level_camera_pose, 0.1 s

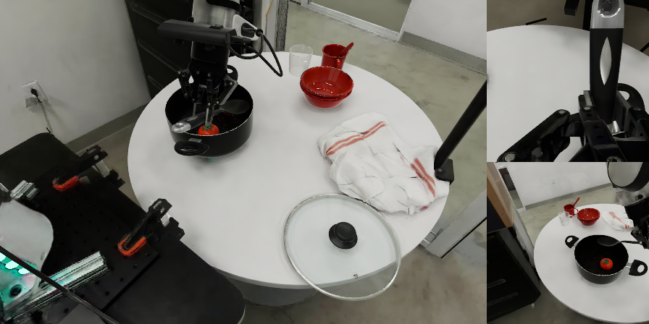R -95 422 495, -18 87 -47, -92 2 39, 24. Camera 628, -1 76 65, 100 2 0
R476606374482587453408502539024

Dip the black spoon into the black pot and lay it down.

R481607361491597479411502546000
